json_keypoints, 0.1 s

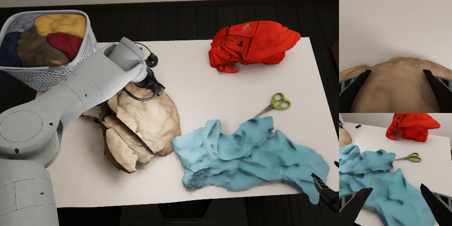R 256 -405 171, 76 32 -57, 37 -93 -2, 82. L 586 115 91, 21 -18 -96, -65 -76 0, 82. Camera 153 0 845, 39 6 -92, 2 -100 -6
{"right": {"points": [165.0, -443.2, 239.7, 237.0, -357.7, 172.5, 275.2, -452.5, 170.4]}, "left": {"points": [560.4, 136.7, 206.2, 552.7, 75.9, 91.1, 618.6, 154.0, 90.7]}}

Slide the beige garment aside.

{"left": {"points": [549.0, 145.9, 203.2, 536.5, 88.4, 86.8, 605.1, 164.1, 86.8]}}
